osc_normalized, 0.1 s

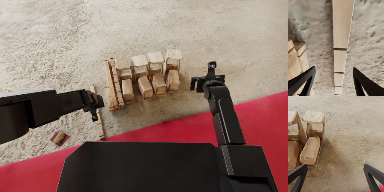R 610 -272 249, 84 -7 -54, 0 -99 14, 99. L 535 307 52, 17 5 -98, -34 94 -1, 66. Base. Camera 217 23 762, 49 0 -87, 1 -100 1

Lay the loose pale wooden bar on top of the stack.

[0.000, 0.000, 0.000, 0.000, 0.000, 0.000, -0.98, 0.015, 0.010, -0.036, 0.002, -0.007, 0.000, -0.31, 0.000, 0.000, 0.000]
